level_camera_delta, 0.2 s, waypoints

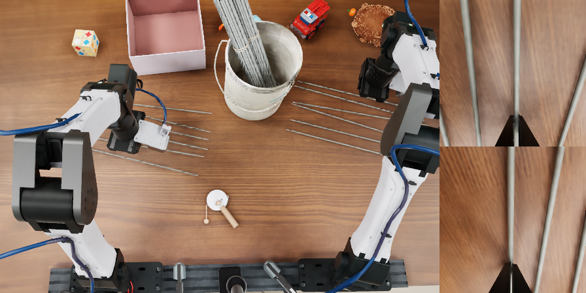R 383 880 428, -1 100 -1, -26 -2 -97, 3. L -208 880 291, -1 100 -4, -18 -4 -98, 3. Camera 894, 1 95 31, 100 -1 0

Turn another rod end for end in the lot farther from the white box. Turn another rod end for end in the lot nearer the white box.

R502498501501502499514 L506497509504503499514
